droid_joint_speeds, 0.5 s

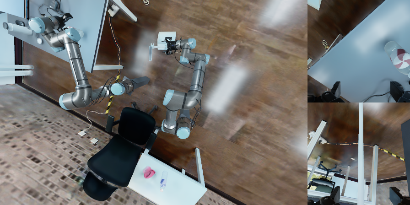R joints 112 -35 75 -117 -30 -116, 533 232 706, -43 76 -49, -81 -56 -16, 88. L joints 133 -90 93 -118 -84 -13, 330 892 1072, 24 36 -90, -84 54 0, 87. Camera 493 -72 1954, -36 7 -93, 49 -83 -25

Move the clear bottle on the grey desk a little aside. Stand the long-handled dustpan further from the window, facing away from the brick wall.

[0.00, 0.00, 0.00, 0.00, 0.00, 0.00, 0.00, 0.27, 0.16, -0.08, -0.06, -0.01, 0.01, 0.00]
